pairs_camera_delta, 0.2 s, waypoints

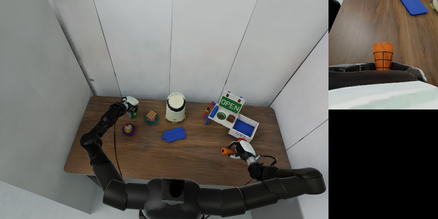R 387 252 1150, -70 33 63, 4 -86 50, 26, tips -42 131 169, -41 182 164, -32 123 100, -54 126 97, -74 129 93. L -212 36 1297, -4 73 68, 45 -60 66, 47, tips 12 120 181, 13 189 175, 16 127 110, 35 129 106, 53 131 102. Camera 1165, 0 -57 -82

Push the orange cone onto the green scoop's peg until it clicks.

R: position x=-13 y=-17 z=-11 rotation rx=+2.7 ry=-4.1 rz=-5.1 grip=-26 thumb thumb_x=+0 thumb_y=+0 thumb_z=+0 middle middle_x=+0 middle_y=+0 middle_z=+0 | L: position x=+31 y=+13 z=-16 rotation rx=-4.5 ry=+4.9 rz=-0.2 grip=-47 thumb thumb_x=+0 thumb_y=-1 thumb_z=+0
